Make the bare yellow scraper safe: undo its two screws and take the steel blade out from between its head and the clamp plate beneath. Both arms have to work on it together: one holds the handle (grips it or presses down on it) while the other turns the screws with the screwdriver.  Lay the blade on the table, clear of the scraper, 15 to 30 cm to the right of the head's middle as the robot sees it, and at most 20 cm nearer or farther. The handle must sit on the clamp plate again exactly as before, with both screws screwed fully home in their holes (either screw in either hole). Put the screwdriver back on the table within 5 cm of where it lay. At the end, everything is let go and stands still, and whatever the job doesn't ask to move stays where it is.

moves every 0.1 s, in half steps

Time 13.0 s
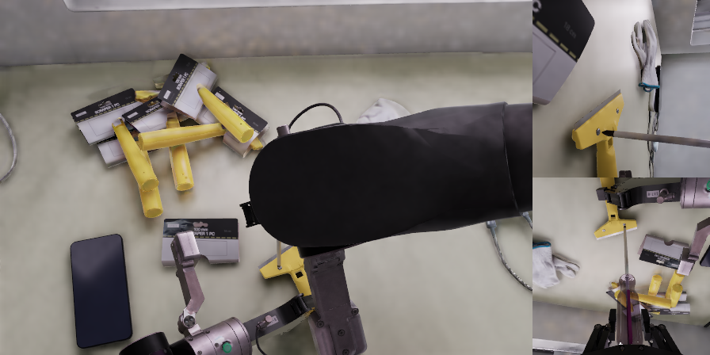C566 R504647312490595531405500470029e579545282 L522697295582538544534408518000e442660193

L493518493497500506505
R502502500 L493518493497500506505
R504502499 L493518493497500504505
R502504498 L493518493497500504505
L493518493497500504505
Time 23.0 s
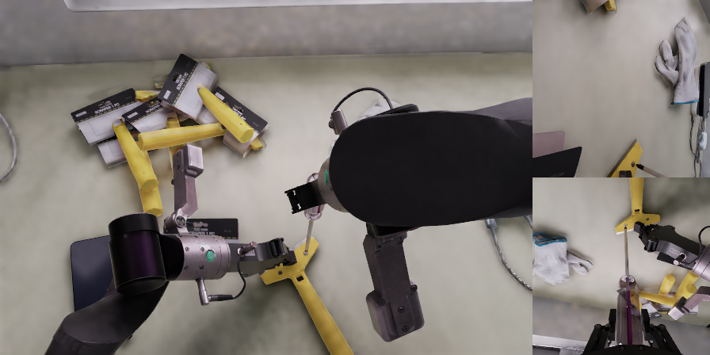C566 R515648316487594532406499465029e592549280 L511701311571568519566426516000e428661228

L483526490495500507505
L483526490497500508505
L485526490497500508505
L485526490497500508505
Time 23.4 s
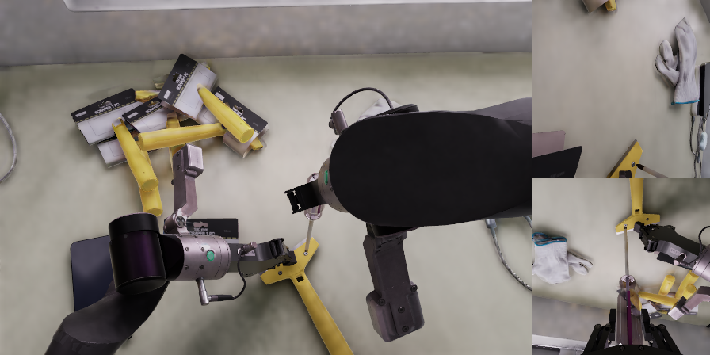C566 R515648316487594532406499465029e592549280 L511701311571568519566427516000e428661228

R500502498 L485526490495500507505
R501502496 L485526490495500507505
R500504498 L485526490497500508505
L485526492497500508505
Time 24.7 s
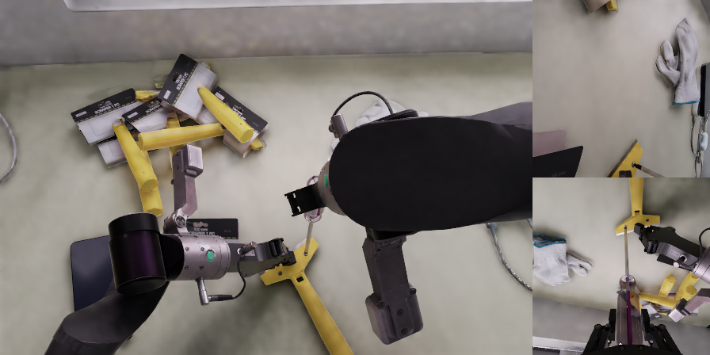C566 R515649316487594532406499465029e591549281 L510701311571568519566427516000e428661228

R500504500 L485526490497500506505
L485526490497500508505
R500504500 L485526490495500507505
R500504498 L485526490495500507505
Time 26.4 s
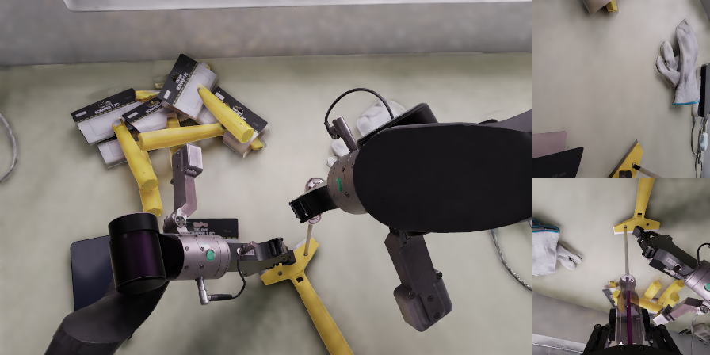C566 R514650316479594528417499444029e597553281 L510701311571568519566427516000e428661228

R506504501498466502490 L487526488495500505505
R506504501498466502490 L487526488495500507505
R506504501498466502490e532538504 L487526488497500508505
R504504501498466502490e531542506 L487526488497500508505
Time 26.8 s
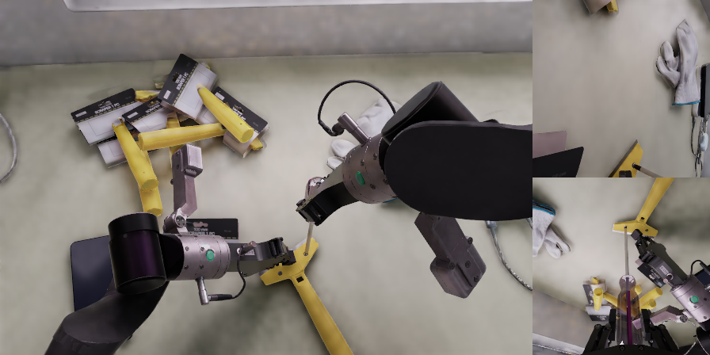C566 R514650316471594521436497423029e603558281 L510701311570568520566427516000e428661228

R504504501496466501490 L487526488495500505505
R504504501498466502490 L487526488495500505505
R504504501498466502490 L487526488495500505505
R504504503498466502490 L487526488495500505505
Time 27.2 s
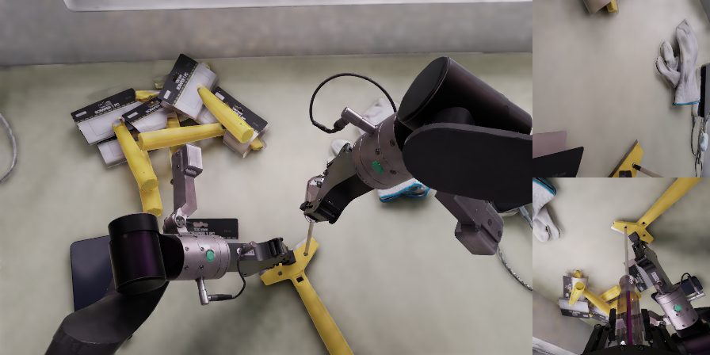C566 R515650316466593511459496409029e607564281 L510701311570568520566427516000e428661228

R504504503498468502490 L487526488495500505505
R504504503498468502490e496498501 L487526488495500507505
R504504503498466500490e488486502 L487526488495500507505
R504504503498464500490 L487526488495502505505
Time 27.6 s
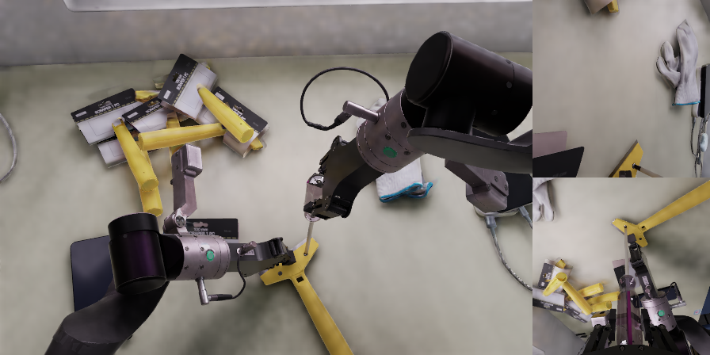C566 R514650316463593501485495401029e606565282 L510701311571568519566427517000e428661228

R504504503498466500490 L487526488497502506505
R504504503500466500490 L487526490497500508505
R504504503500466500490 L486526488495500507505
R504504503500466500490 L487526488495500507505
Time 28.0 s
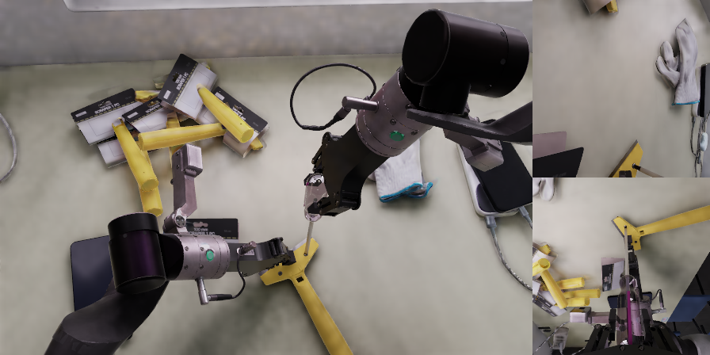C566 R514650316463592491512495401029e603563283 L510701311571568519566427516000e428661228

R504504503500480500490 L487526488495500507505
R503504505 L487526488495500507505
R504504503 L487526488497500508505
R504502503 L487526488497500508505
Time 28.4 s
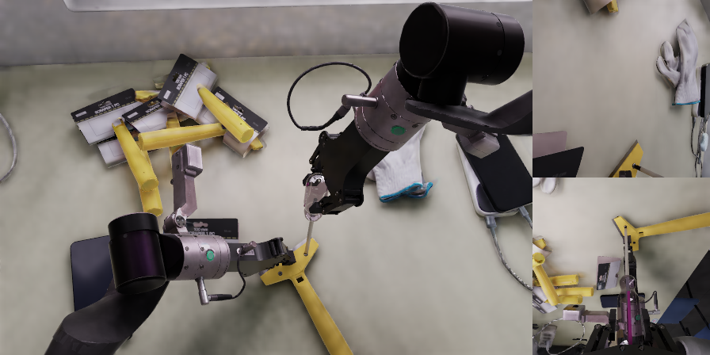C566 R514650316463592488518495402029e602563284 L510701311570568520566427517000e428661228

R504502503 L487526488495500505505
R504504503 L487526488495502505505
R504502503 L487526488495500505505
R502502502 L487526488495500507505
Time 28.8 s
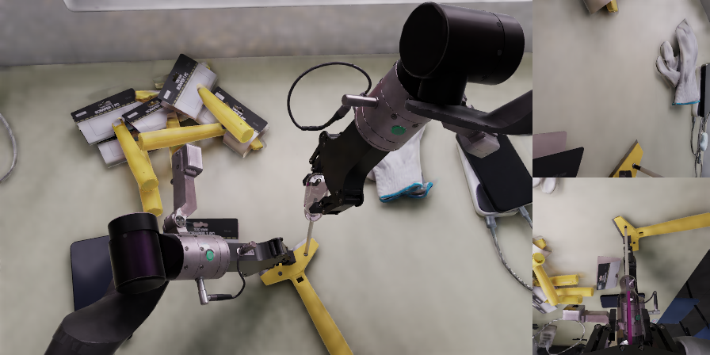C566 R514650316463592488518495402029e602563284 L510701311571568519566427517000e428661228

R502502502 L487526488495500507505
R500500502500510498490 L487526488497500508505
R498496502500518498490 L487526488497502508505
R498490500500510500490 L482508500495500505505
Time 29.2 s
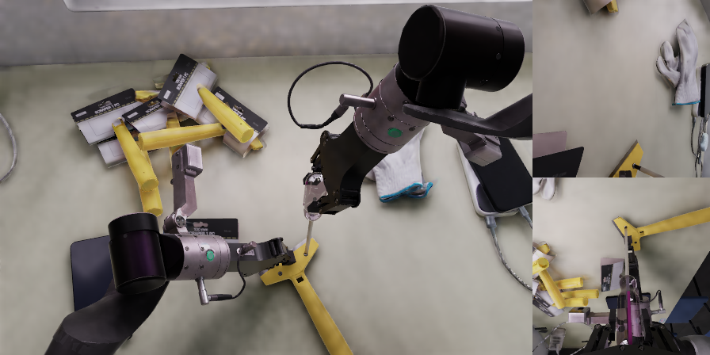C566 R514650316463593491511494401029e602563284 L510701311570568519566427517000e428660228

R500484498 L474490511495500505505
R498476500 L473476506505504507505e468484516
R496470499 L480464497511508506505e460482509
R488478500 L473462478523520509505
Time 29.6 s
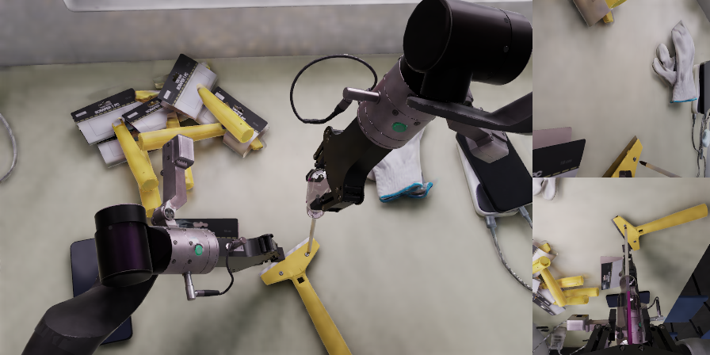C566 R515647316464593491510494401029e602561283 L505696310568571519570430510000e422657229

R480488499500500500490 L460460468533528513505
R462494495497498495490 L451470457539532513505
R445496492495498493490 L448482452542536514505e414444462
R433496491493498493490 L449496448542540516505e400424466
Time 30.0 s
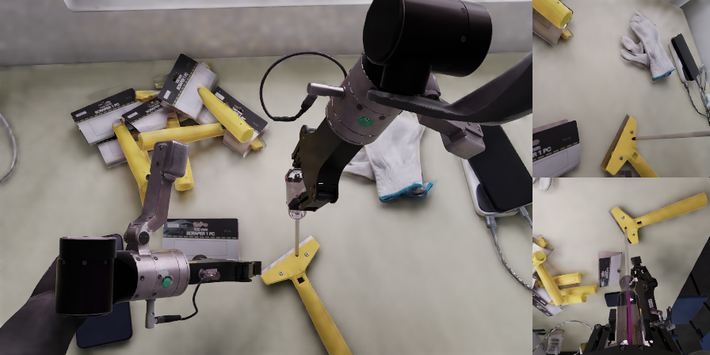C566 R507646316468594488510491401029e594560287 L496689303567570524574440471000e408649223

R427498490493498493490 L444506450546542520505
R427498488493498493490 L456506454546542518505
R429498488493498493490 L464506457546542518505
R439506490493498495490 L478506471544540518505
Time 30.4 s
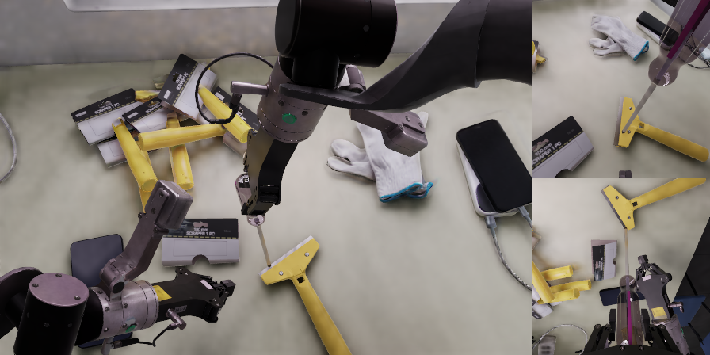C566 R494647314474595484510486402029e579560292 L488690296566569530565468431000e393633218

R445516490495498495490 L492506483540538518505
R469520492 L499502494537534513505
R485520494 L501500496533530511505
R494512497 L499502496523520509505
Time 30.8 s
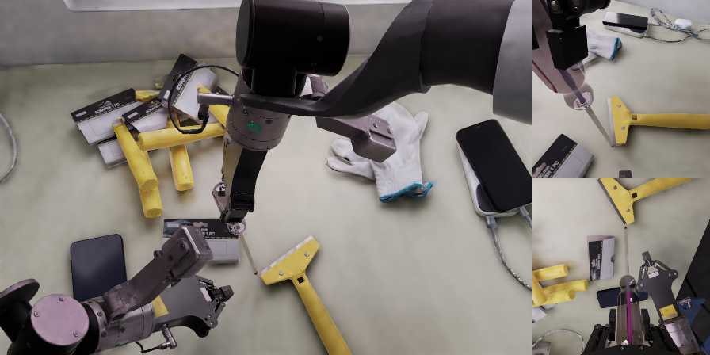C566 R489651313476595482510484402029e572562294 L488690295566567533549495413000e389627219

R496508497 L499502496513514506505
R496502497 L500500498506508503505
R496500497 L498502500502500500505
R496498497 L498502500500500500505
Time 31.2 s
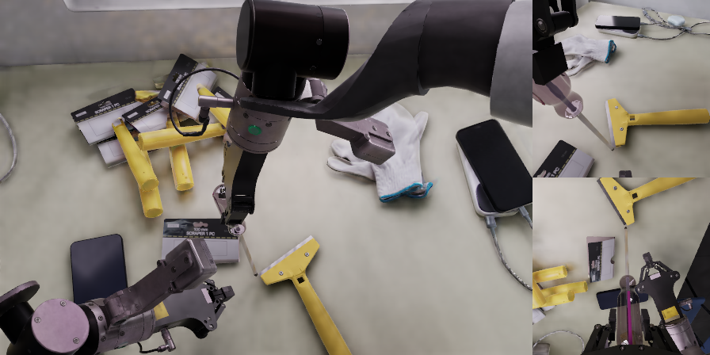C566 R489652313476595482510484402029e572563294 L488690295567566533545500411000e389626219

R496496497 L496504497500500502505
R496496497 L496502499500500502505
R496498497 L498502500500500500505
L500500498500500500505
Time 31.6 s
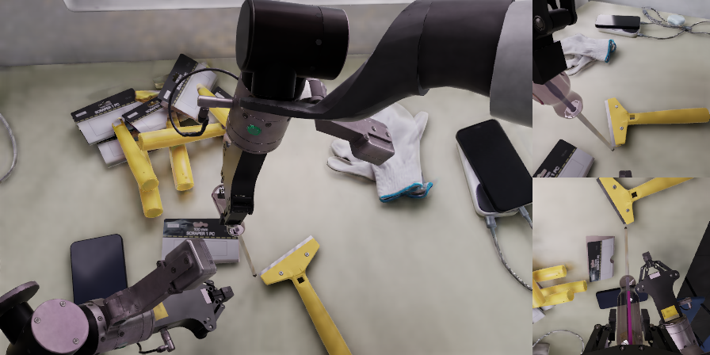C566 R489652313476595482510484402029e572563294 L488690295567567533545500411000e389626219

L498502498500500500505
L498502500500500500505
L500500500500500500505
L500500500500500500505
L500500500500500500505
L500500500500500500505
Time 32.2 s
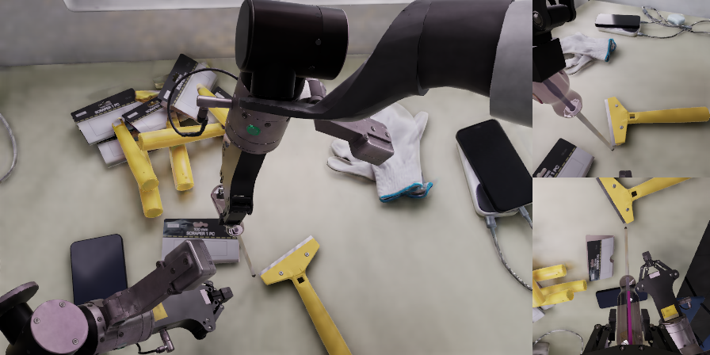C566 R488652313475595482510484402029e572563294 L488690295567567533545500411000e389626219

R504502501 L500500500500500500540
R506504501 L500500500500500500540
R508506501 L500500500500500500530
R508506503 L500500500500500500511
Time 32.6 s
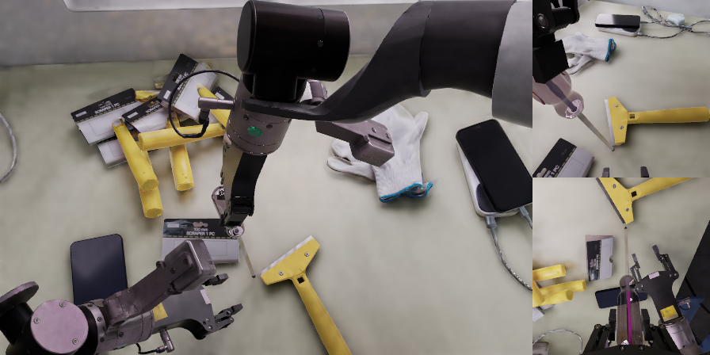C566 R489652313475595482510484402029e572563294 L488690295567567533545500411040e389626219

R509504505
R509502505
R509502505
R509502505
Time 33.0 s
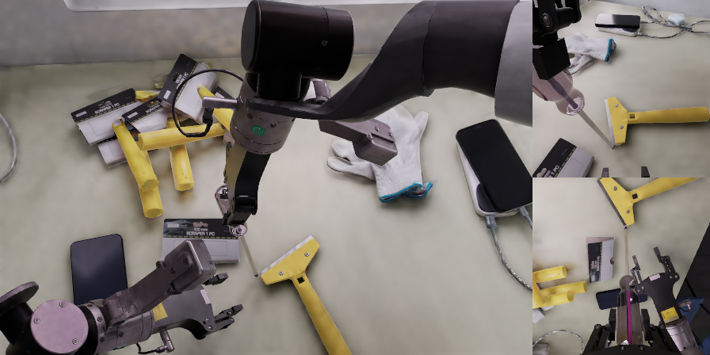C566 R490653313475595481510484402029e573563294 L488690295567567533545500411041e389626219

R511502508
R513502510
R513500510
R513500510
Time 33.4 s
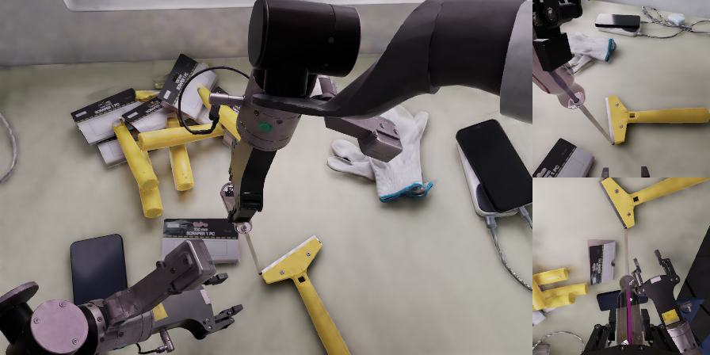C566 R491653314475595481511483402029e574563294 L488690295567567533545500411041e389626219

R513500512
R514500512
R515500510
R513500510
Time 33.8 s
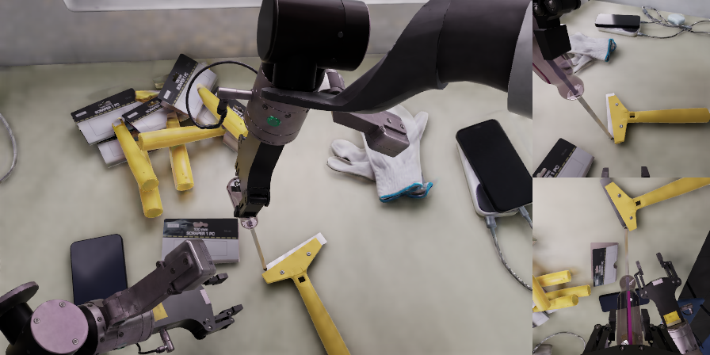C566 R493653316475595481510483402029e575563294 L488690295567567533545500411041e389626219

R513500510
R513500510
R513500512
R513500512
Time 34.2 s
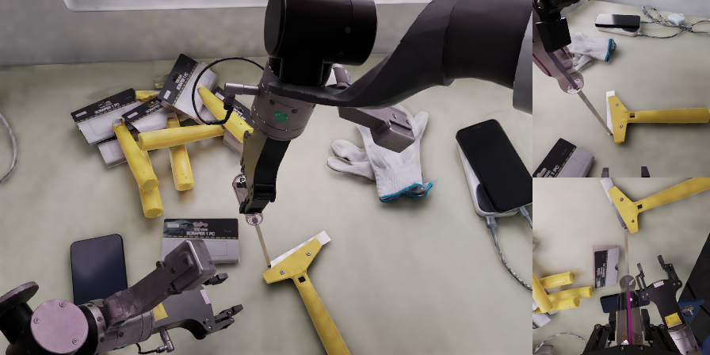C566 R495653317475595481511483402029e576563294 L488690295567567533545500411041e389626219

R513502510
R513502510
R515500510
R515500510
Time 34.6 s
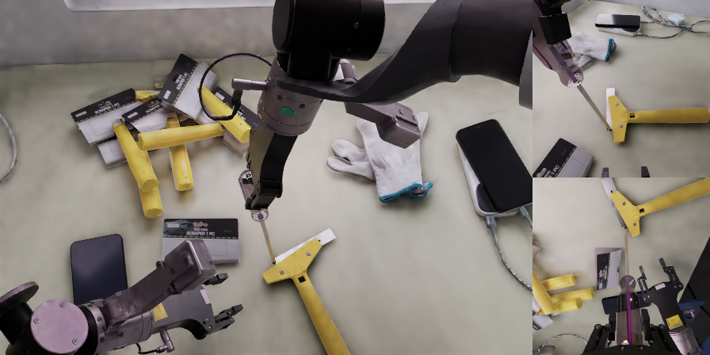C566 R496653318475595481511483402029e576563294 L488690295567567533545500411041e389626219

R507492511
R498486512
R509478534504508503490 L524502517500496500500
R527472552506516503490 L548504533500492500500
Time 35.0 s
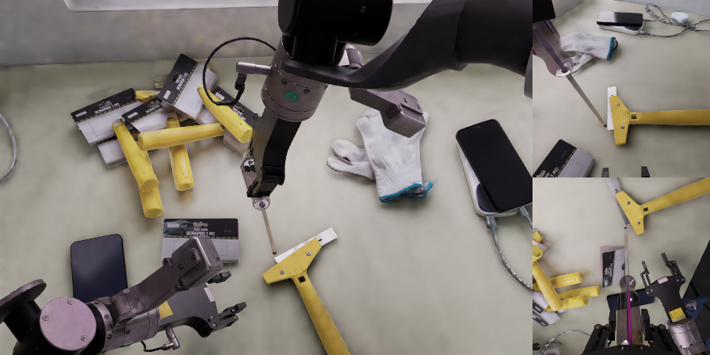C566 R498649323474595483507485401029e577562293 L490691297565568534547500412041e391629221

R533472557506518503490 L555498538500494498500
R533472555506518503490 L555500538500494498500
R535470557506520503490 L557502542502492498500
R533472555506520503490 L556500536500494498500
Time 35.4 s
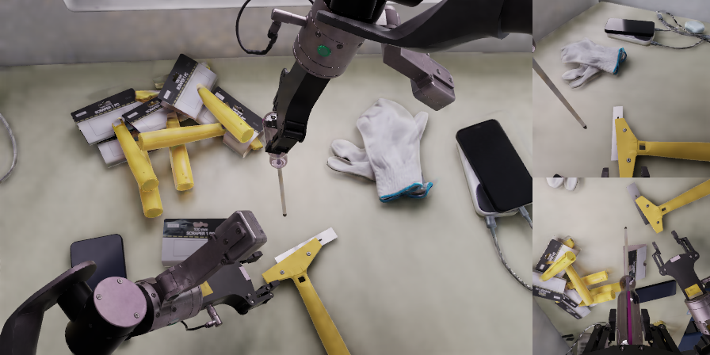C566 R503643334470595491495489401029e582560292 L501692304564567537551499414041e400641227

R533472555506518503490 L553502538500494500500
R533472557506518503490 L555502542502492500500
R531474553506518503490 L552500535502494498500
R522486531504512503490 L531500520
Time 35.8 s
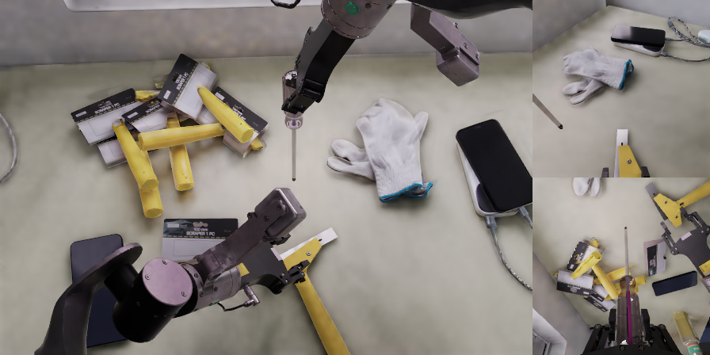C566 R508638344467594498484492402029e584560291 L511693311562567541555499416041e409649233

R519488525504508501490 L524506517
R519486527502510500490 L522510519
R518486529502510500490 L524508517
R515490522502508502490 L518506515
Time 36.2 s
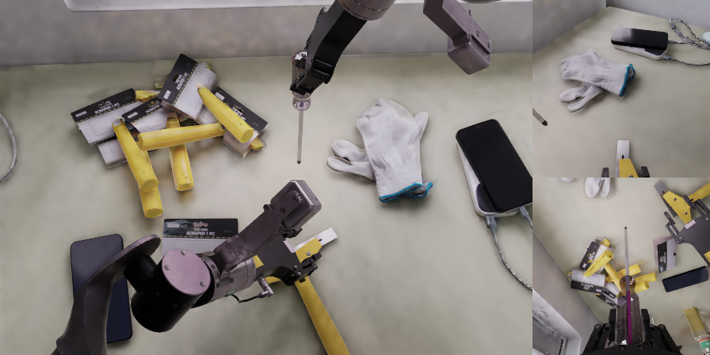C566 R511636348466594502479494402029e585560290 L515695314562567541555499417041e413651236

R514492516502506500490 L514506512
R514494516502506500490 L513504512500498500500
R512494516 L511504512
R512494516502506500490 L511504510
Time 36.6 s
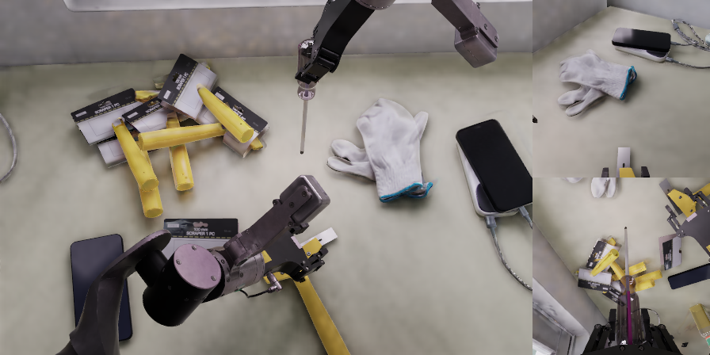C566 R513634351465594504476495403029e586560290 L518696316562567541556499417041e416653238

R512494514 L511504510
R509494509 L511502508
R507498507 L505500507
R506500503 L501498504
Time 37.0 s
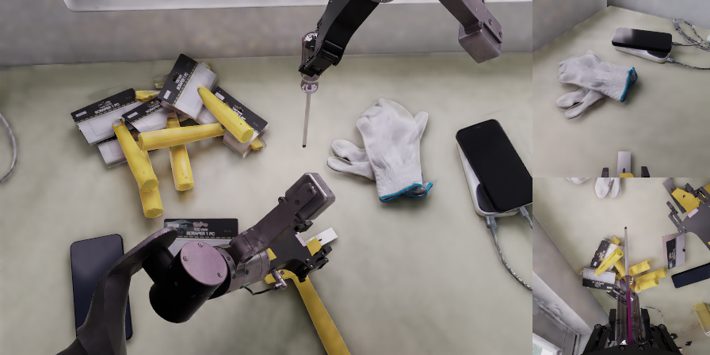C566 R513633353465594505474495403029e586559290 L519697317562567541556499417041e417653239

R504500503
R504500503
R504502503
hold
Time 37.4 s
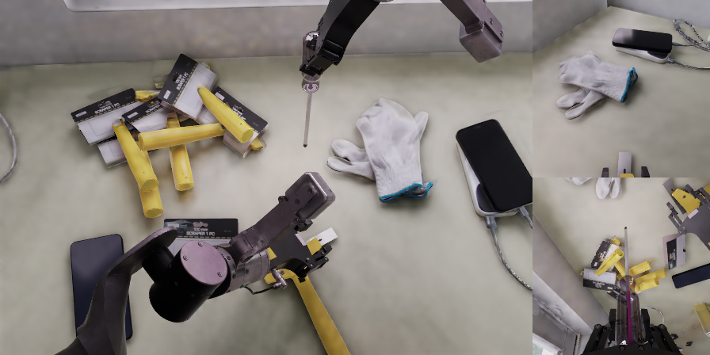C566 R514634353465594505474495403029e586559290 L519696317562567541556499417041e418653239

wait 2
L506502503
L512504504500502500500
L510504503
L510504503500504500500
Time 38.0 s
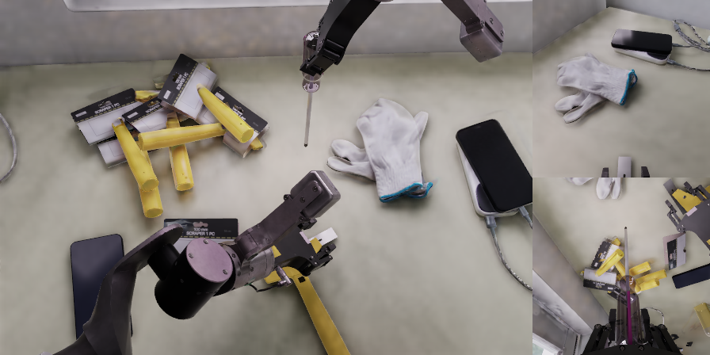C566 R514634353465594505474496403029e586559290 L521697318562567541555500416041e419653240

L512504504
L510502503
L510504501500504500500
L512506504
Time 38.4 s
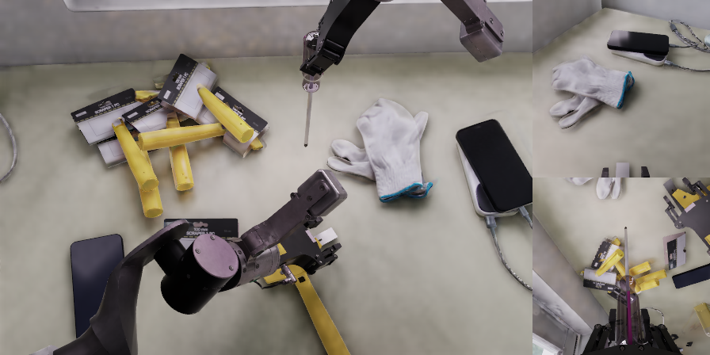C566 R514634353465594505474496403029e586559290 L523698319563567539553500415041e420653242

L510504503
L512504502500504500500
L512506504
L508504503
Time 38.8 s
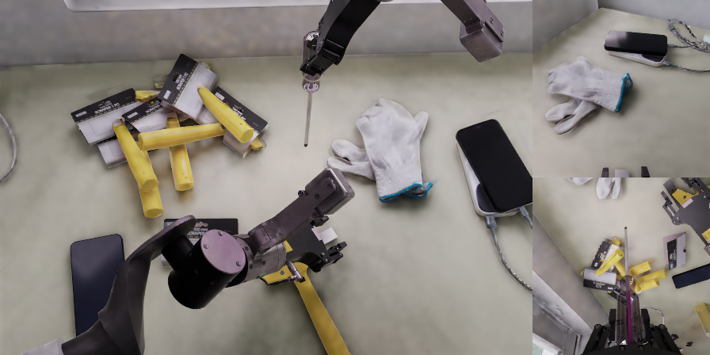C566 R514634353465594505474496403029e586559290 L525698319564567538552500414041e421653244

L508506501498502500500
L508510501
L504512501500502500500
L502516500
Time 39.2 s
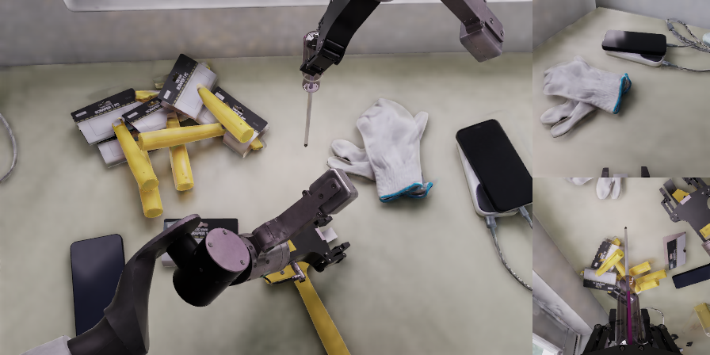C566 R514634353465594505474496403029e586559290 L526700320564567538551500414041e422654245

L500512500
L500512498
L500512498
L500514498
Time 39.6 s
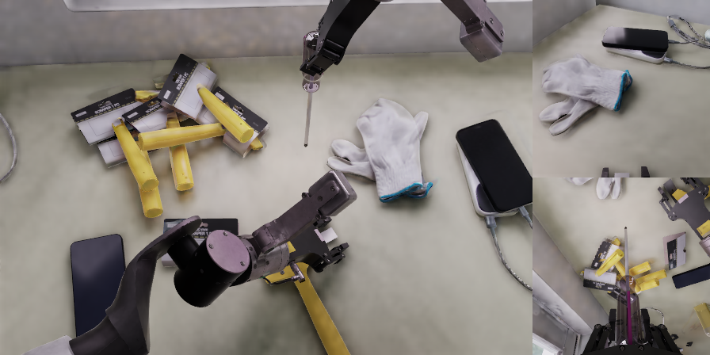C566 R514634353465594505474496403029e586559290 L526702320564566538551500414041e423654245

L501514496
L500500500500500500500
L500500500
hold
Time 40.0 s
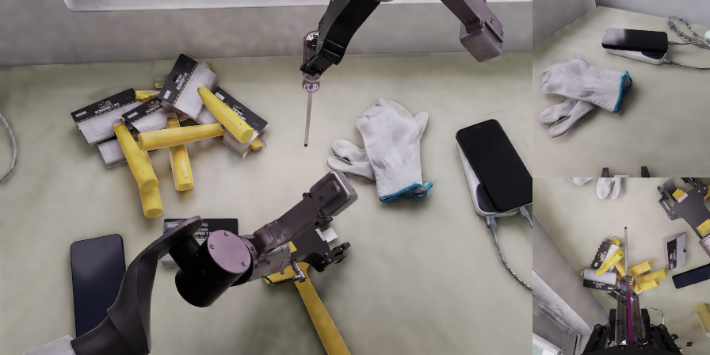C566 R514634353465594505474496403029e586559290 L527702320565566538551500414041e423654245

hold
L498504500500500500495
L498506500500500500495
L498506500500500500495
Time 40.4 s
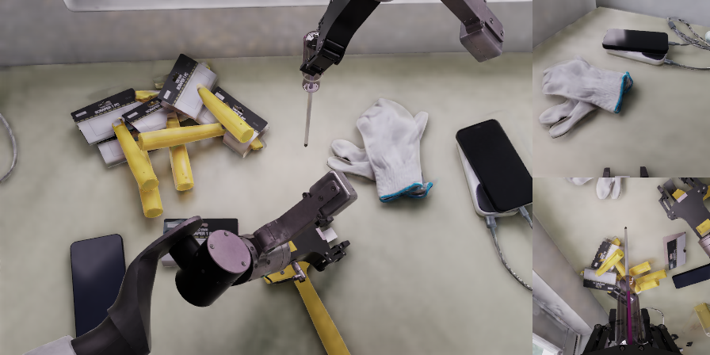C566 R514634353465594505474496403029e586559290 L527702321565566538551501414037e423654245

L498504498500500500495
L498504498500500500495
L498504498498500500495
L498504498498500500495
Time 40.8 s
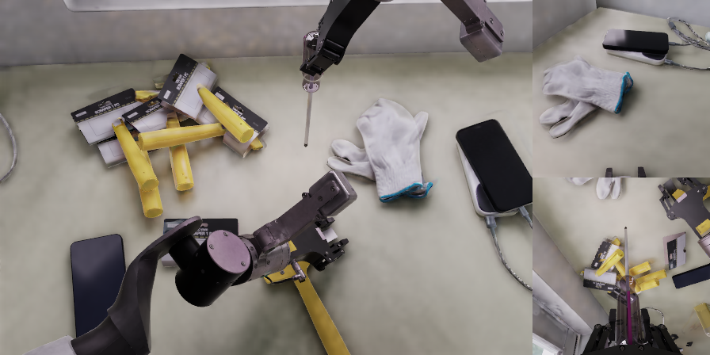C566 R514634353465594505474496403029e586559290 L527702321565566539551501414031e423654245

L498504498500500500495
L499504496500500502495
L501504496498500502495
L500502498498500500495
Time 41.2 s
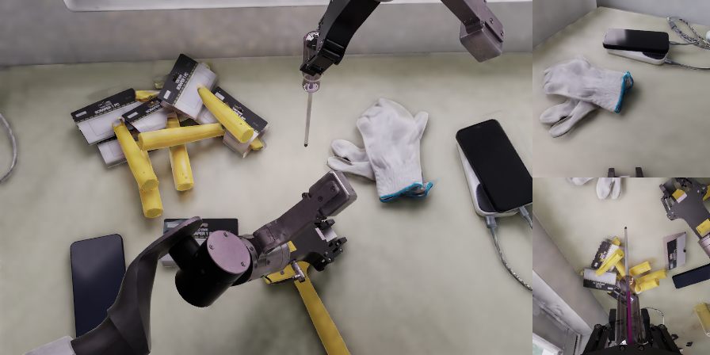C566 R514634353465594505474496403029e586559290 L527702321565566539551501414026e423654245

L500502498500500500495
L500502498500500500495
L500502498500500500495
L500502498500500500508
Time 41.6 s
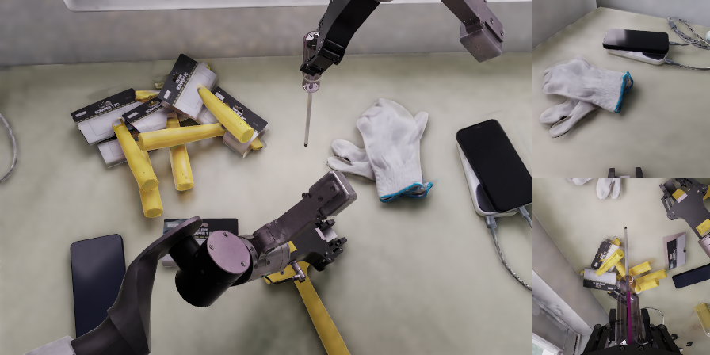C566 R514634353465594505474496403029e586559290 L527702321565566539551500414025e423654245

hold
L498502502
L495500505
L490500513
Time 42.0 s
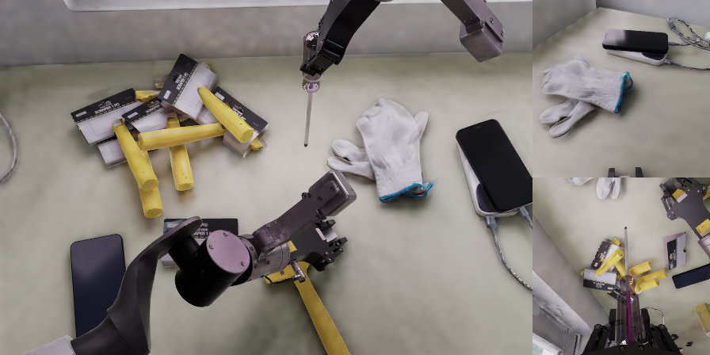C566 R514634353465594505474496403029e586559290 L527702321565565538550500414025e423654245

L485500520
L478500527
L474498531
L478486527
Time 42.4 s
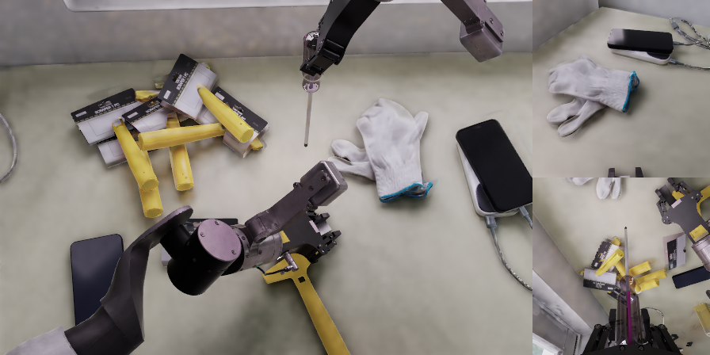C566 R514634353465594505474496403029e586559290 L524702324565566537550499413025e422652247

L483474522
L494452513
L503436508
L503452508
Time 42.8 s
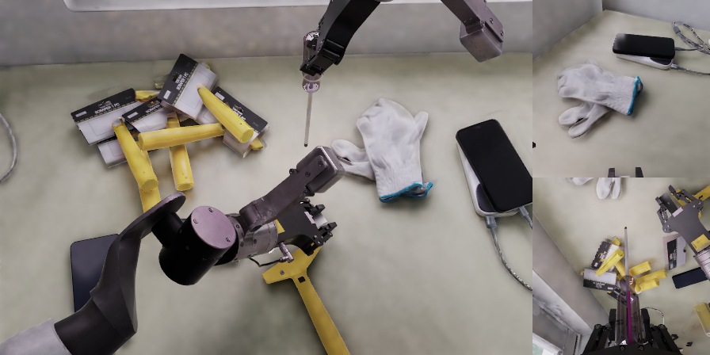C566 R514634353465594505474496403029e586559290 L523696325565567537550499414025e420651248

L501476510
L499490508
L501490508
L501488508
L501488508
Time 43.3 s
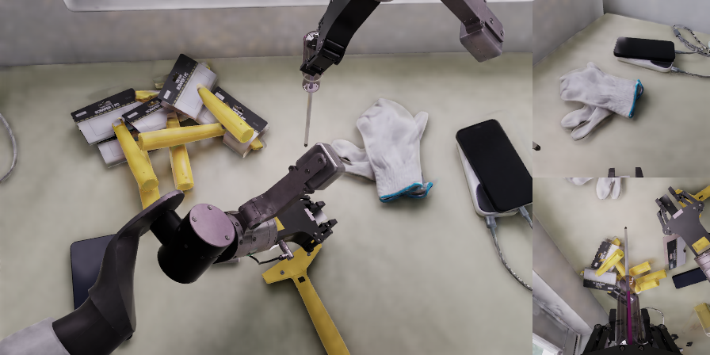C566 R514634353465594505474496403029e586559290 L523694325565566538551500414025e420651248

L501492506
L501496504
L502496502
hold
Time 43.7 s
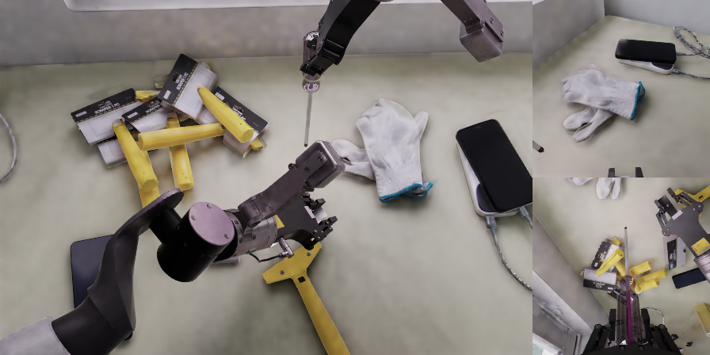C566 R514634353465594505474496403029e586559290 L523694326565566538551500414025e421651249

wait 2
L528494488500504500500
L554488475500510500500
L567484469500512500500
L565486471500510502500
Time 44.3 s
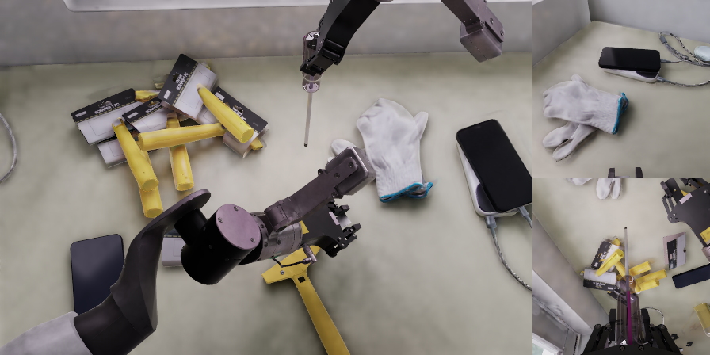C566 R514634353465594505474496403029e586559290 L533691322566566535546500411025e425652252

L567488469500512500500
L565490471500512500500
L563496470498510502500
L565498467500512500500
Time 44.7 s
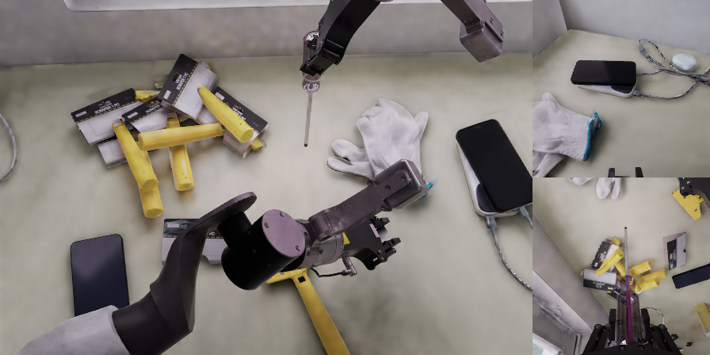C566 R514634353465594505474496403029e586559290 L546689316569566529539500408025e433653255

L563502468500512500500
L561506468500510502500
L565508467500512502500
L563510466498512500500
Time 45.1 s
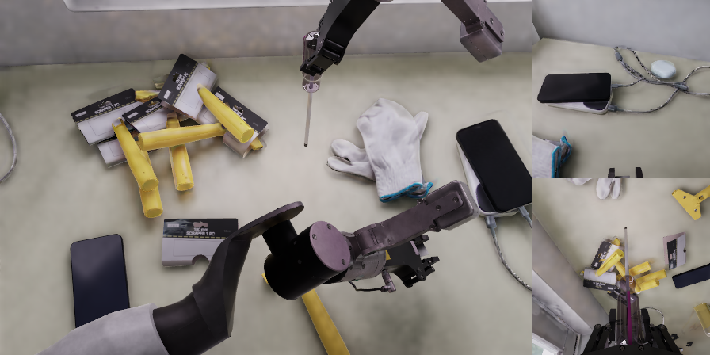C566 R514634353465594505474496403029e586559290 L559690309571566523532500405025e442653259

L561510466498512500500
L563512464500512502500
L563510466500512502500
L537506481500508500500
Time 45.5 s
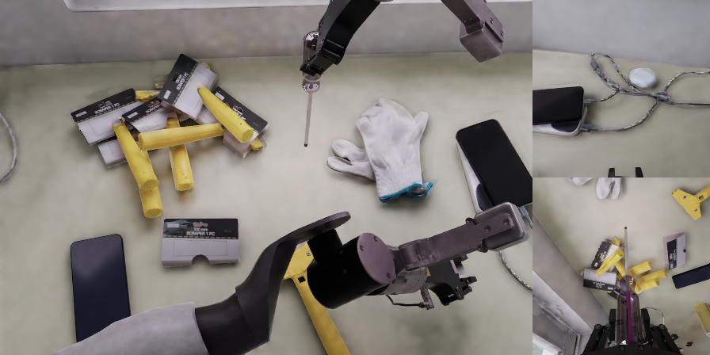C566 R514634353465594505474496403029e586559290 L571691303572567518524499403025e451653261

L523520491
L523532495
L523532491
L519528493500502502500
